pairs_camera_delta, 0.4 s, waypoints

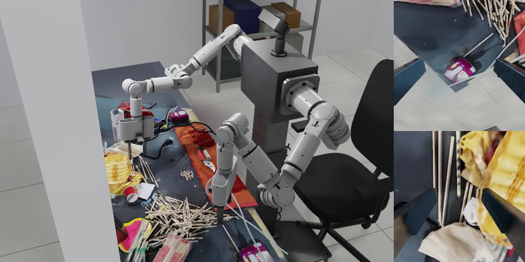R -276 115 1996, -2 94 35, -89 14 -44, 61. L 95 273 1482, 3 82 57, 32 -55 77, 94. Camera 1292, 0 -83 -56

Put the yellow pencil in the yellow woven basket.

R: position x=+0 y=+45 z=+18 grip=-43 | L: position x=+2 y=+1 z=+1
